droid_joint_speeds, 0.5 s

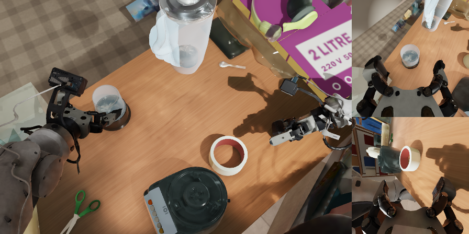R joints -47 5 33 -98 48 -31 57, 351 -315 69, 25 84 -48, 28 -53 -80, 119. L joints 148 67 -133 -78 -26 -11 1, 618 27 152, 56 -66 -50, -76 -64 0, 120. Camera 205 45 847, 37 -21 -90, -50 -87 0

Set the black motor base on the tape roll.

[0.67, -0.06, -0.80, 0.23, 0.71, 0.11, 0.41, 0.00, 0.00, 0.00, 0.00, 0.00, 0.00, 0.00, 0.00, 0.00]
